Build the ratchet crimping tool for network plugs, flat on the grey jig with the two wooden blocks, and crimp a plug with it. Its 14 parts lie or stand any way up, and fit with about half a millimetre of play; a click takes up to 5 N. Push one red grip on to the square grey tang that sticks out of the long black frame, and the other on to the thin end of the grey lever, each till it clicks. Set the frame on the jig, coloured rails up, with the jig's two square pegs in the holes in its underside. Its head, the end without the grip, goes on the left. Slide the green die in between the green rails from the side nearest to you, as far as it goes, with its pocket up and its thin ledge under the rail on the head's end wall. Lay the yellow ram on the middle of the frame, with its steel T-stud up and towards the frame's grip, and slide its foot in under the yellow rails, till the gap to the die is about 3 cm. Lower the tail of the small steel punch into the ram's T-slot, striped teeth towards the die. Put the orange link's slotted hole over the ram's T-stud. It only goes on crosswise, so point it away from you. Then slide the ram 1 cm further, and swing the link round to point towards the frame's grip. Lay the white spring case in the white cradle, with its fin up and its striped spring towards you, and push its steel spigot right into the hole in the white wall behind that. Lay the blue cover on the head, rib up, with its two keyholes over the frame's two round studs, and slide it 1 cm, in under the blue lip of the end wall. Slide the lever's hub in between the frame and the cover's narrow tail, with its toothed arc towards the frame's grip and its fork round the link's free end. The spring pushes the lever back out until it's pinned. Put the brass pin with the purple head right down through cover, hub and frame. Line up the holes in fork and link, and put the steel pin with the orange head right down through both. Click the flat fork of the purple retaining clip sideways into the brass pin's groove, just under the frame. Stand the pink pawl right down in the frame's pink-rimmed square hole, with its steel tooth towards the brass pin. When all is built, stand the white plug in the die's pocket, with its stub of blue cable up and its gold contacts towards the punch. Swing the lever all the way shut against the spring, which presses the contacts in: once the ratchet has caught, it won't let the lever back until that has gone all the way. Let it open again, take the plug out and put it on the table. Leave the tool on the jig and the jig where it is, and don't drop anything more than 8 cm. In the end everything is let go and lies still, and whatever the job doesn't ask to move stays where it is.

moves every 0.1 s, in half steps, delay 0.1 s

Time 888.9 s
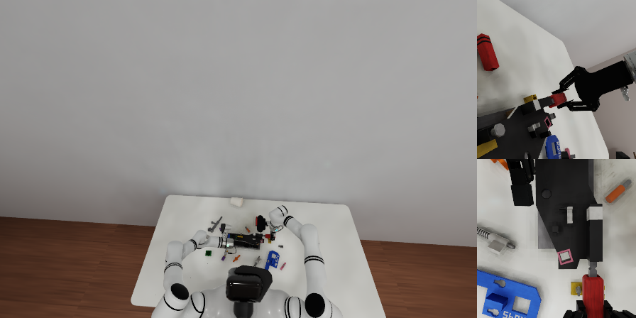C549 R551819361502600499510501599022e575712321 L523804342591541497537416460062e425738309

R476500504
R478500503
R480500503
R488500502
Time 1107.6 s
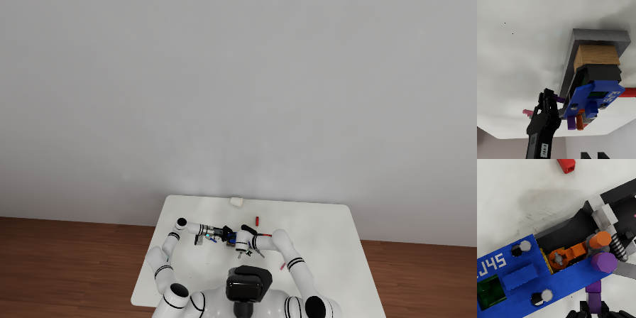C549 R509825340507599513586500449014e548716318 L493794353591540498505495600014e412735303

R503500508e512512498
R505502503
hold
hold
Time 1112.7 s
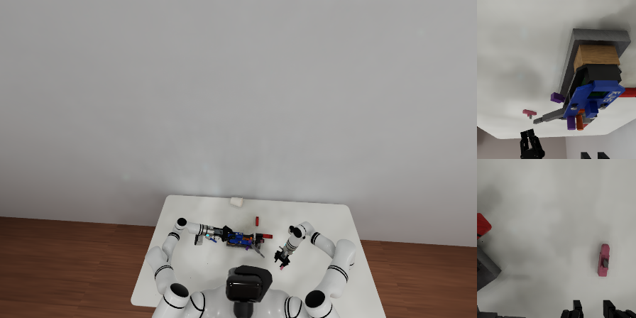C549 R558817321476594476574502433029e607714304 L493794353591540498505495600014e412735303

R519508491496504503500
R519508493496504503500
R517506491496502501500
R515506494496502501500
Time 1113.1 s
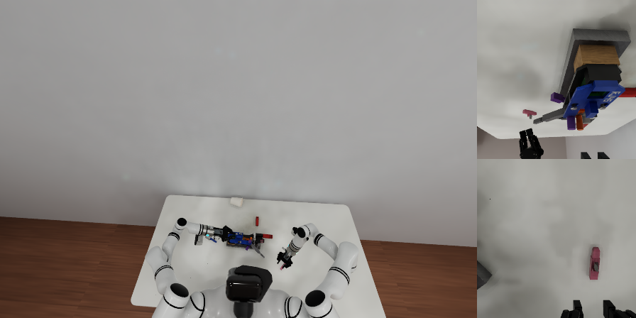C549 R561818319474593475573502432029e609715302 L493794353591540498505495600014e412735303

R513506494496502503500
R515508492
R509506493496502501500
R504502497
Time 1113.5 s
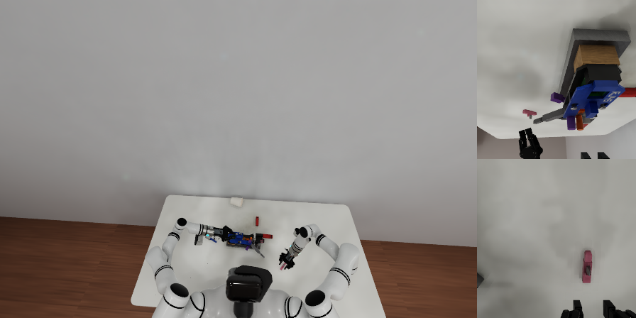C549 R564819318473592473572501431029e609715301 L493794353591540498505495600014e412735303

hold
hold
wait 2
R512520514
R522536525
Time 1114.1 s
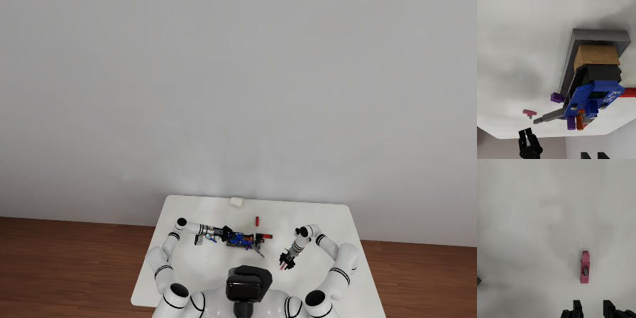C549 R565821319473592473573501431029e608717302 L493794353591540498505495600014e412735303

R517530518
R506526509
R507528509
R507530509
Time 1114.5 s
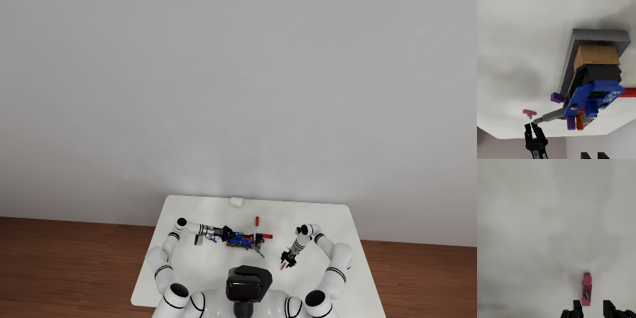C549 R568827323473592473572501431029e605721303 L493794353591540498505495600014e412735303

R501516504
R494512499
R495514497
R495516497
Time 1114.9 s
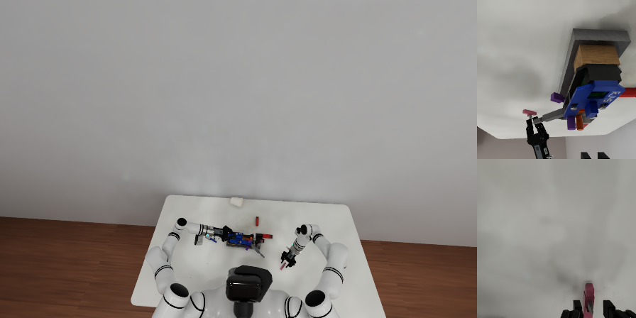C549 R568830323473592473572501431029e602723303 L493794353591540498505495600014e412735303

R497516494
R497516494
R499516494
R499512494500498500496
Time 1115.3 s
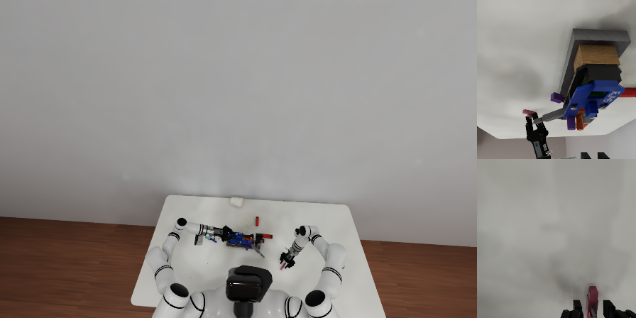C549 R567833322473592473572501431029e601725303 L493794353591540498505495600014e412735303

R499508496
R502506498500500500489
R502504500500500500491
R502502500500500500493
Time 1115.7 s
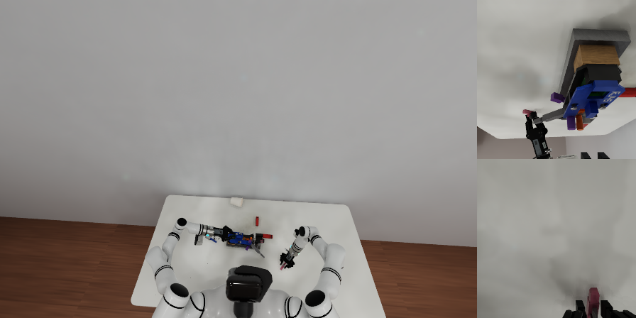C549 R567834322473592472573501432018e600725303 L493794353591540498505495600014e412735303

hold
R500502498500502500483
R500502498500502500484
R502502500500500500489
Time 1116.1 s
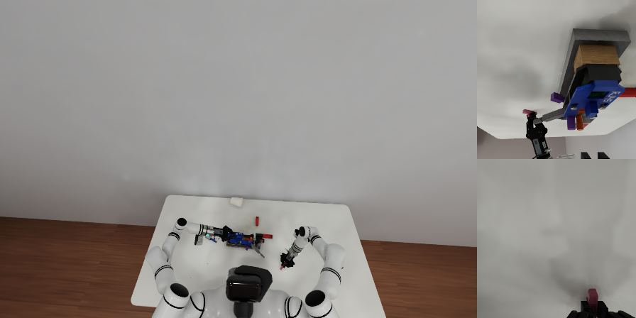C549 R567834322472592472573501431011e600726303 L493794353591540498505495600014e412735303

R502500500500500500489
R502500500500500500489
hold
R502488500 L501506484502504510500
R500474500 L503512469503508522500
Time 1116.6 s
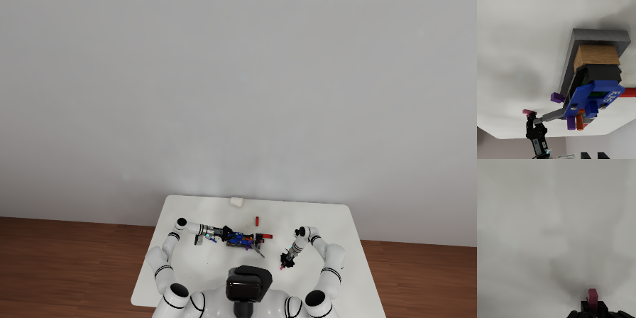C549 R567833322472592472573501431011e602724303 L494794352590543497506496600014e410734303

R489452506504504501490 L500508464515510528507
R478438512507508505490 L501504465523508529507
R465440522512512510490 L500496474526504522508
R455450525514516512490 L499490484527502516505
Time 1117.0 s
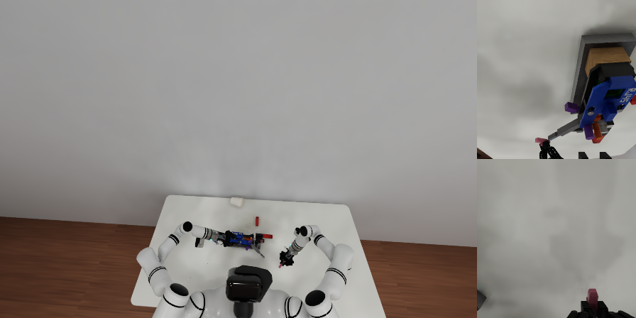C549 R562823324468592478568507427011e607719301 L496795344581558498513485598021e403729299

R459460521514514512490 L498492490524500510500
R457462521514514512490 L502488489525498506500
R451460524514518514490 L504484489527496504500
R455464521512514514490 L506484489525498502500
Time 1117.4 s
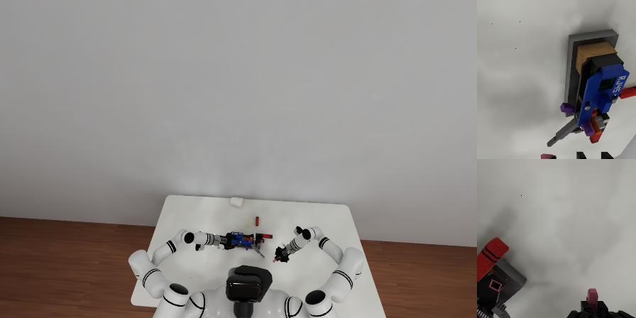C549 R551814329457590492558520421011e613716296 L497792342578562510513469594023e397726295

R457468521512514514490 L505480493526496498500
R449464524514518514490 L509474493528494496500
R454468519512514512490 L507478491524496496500
R453470522512514514490 L507476493524498496500
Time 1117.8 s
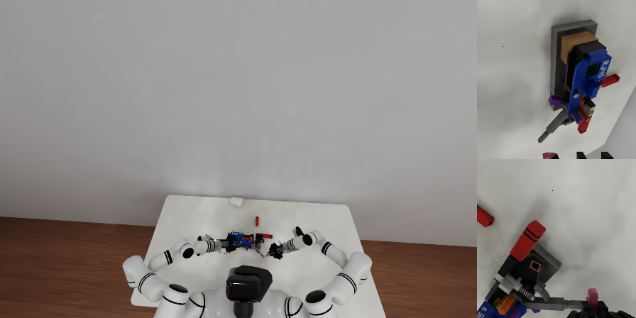C549 R542808333449586505546532417011e616715292 L499787340579557523509452587023e394726287

R446468527515518518490 L509472493523494492500
R453474520512514514490 L511474494517496493500
R453476520512514514490 L507480495513496494500
R443472523513516518490 L506478497515496494500
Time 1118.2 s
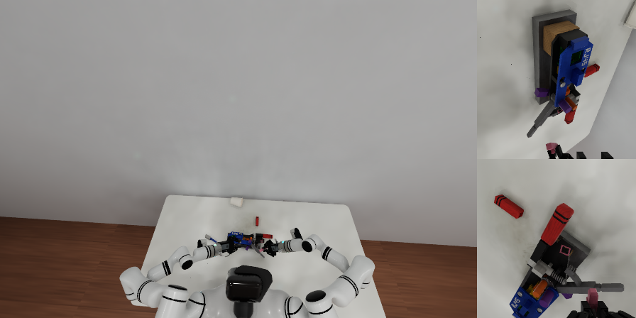C549 R533803339442579519532544416011e617717289 L501782339580550532505440580023e394731279

R450476516511510517490 L505484495509496494500
R450480518511512517490 L502494498
R445478523513516518490
R448480516511510517490e483554472
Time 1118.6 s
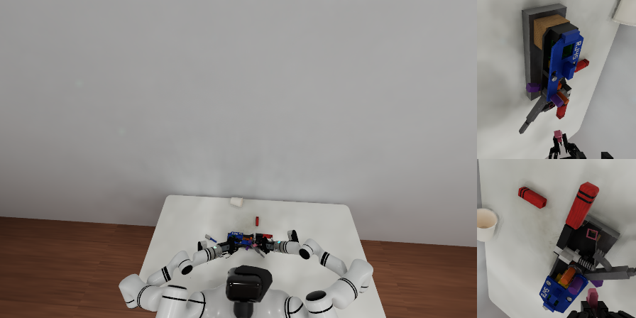C549 R523798344436569532517554417011e616722286 L501780339581547536502437578023e394734274

R457484513508508513490e481554469
R463492510506510513490
R464492506506508511490
R471490509506508509490
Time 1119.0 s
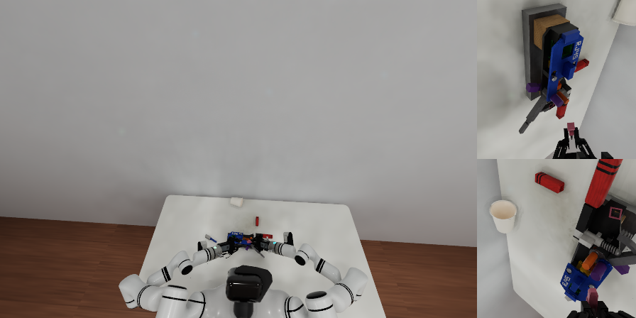C549 R516795347433562540507560420011e613731281 L501780339581547536502437578023e394734274

R479492505503504508490
R482498503501504506490
R485498506503504506490
R485498504503504506490
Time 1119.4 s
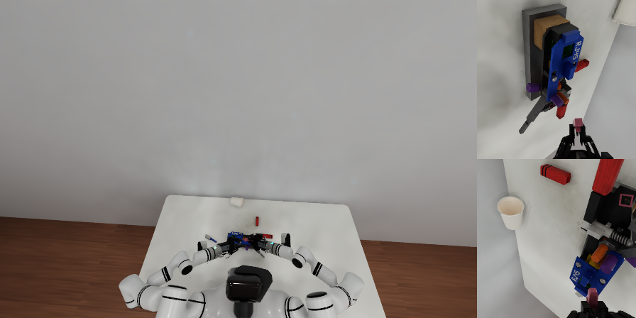C549 R512794348431558544502562421011e610736278 L501780339581547536502437578023e394734274

R486498504503504506490
R485496504503504506490
R487496506
R492496503
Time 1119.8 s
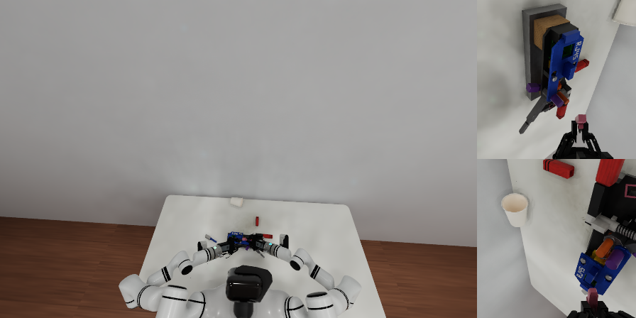C549 R510794349431555547498563423011e608739276 L501780339581547536502437578023e394734274

hold
hold
hold
L497524521501494506500
L495544535500490512500
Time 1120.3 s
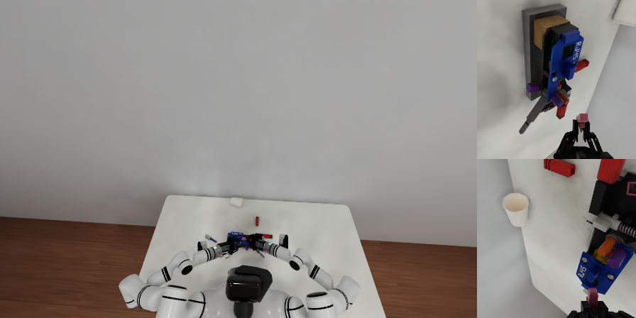C549 R510794349431555547498563423011e607740276 L500784341578549538502437578023e397736274

L500532526499492508500
L508524523499494506500
L506526525499494506500
L508526523501494506500
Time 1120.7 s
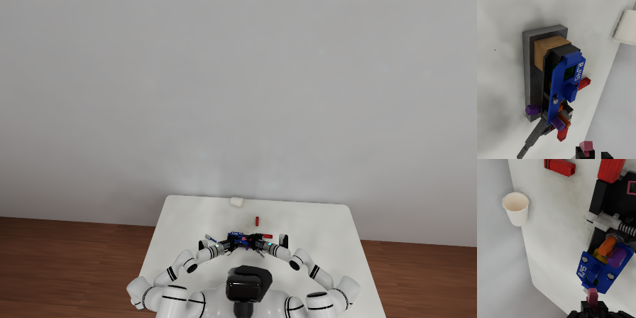C549 R509794349431555547498563423011e607740276 L500790346574554541502438578023e401741274

L506512515
L510508511e512508510
L512508510
L515508508
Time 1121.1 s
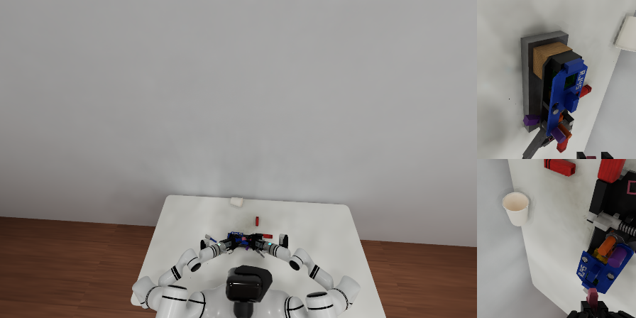C549 R509794349431555547498563423011e607740276 L501793348572555542502437578024e404744275

L513504506
L511502504
L513504506
L513506506
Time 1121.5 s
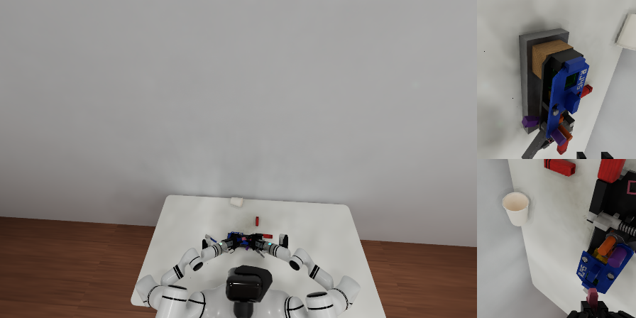C549 R509794349431555547498563423011e607740276 L503794349572555542502437578024e406745276

L511502504
L509500503
L506500501
L504500501500500500494
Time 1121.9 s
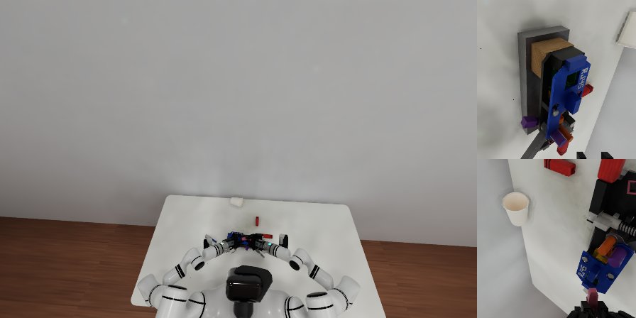C549 R509794349431555547498563423011e607740276 L505795350572555542502437578024e407746277

L502498502500500500494
L502498502500500500494
hold
L502498502500500500482
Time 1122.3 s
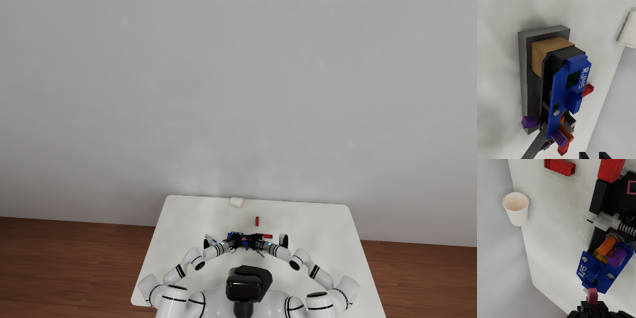C549 R509794349431555547498563423011e607740276 L505795350572555542502437578017e408746277

L502498502500500500483
L502500500500500500489
L500500500500500500489
L500500500500500500489
hold
R498500500500500502514
R498500500500500502511
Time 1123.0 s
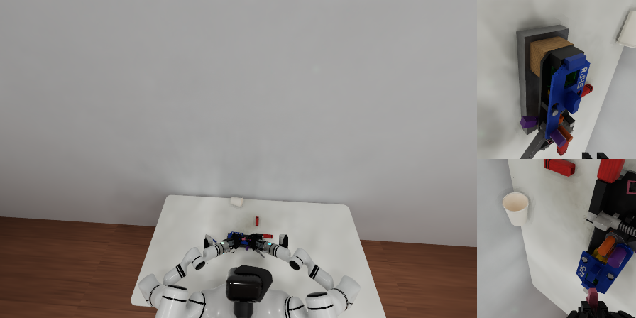C549 R509794349430555547498563423012e607740276 L505795350572555542502437578011e408746277

R500500500500500500509
R502504500
hold
hold
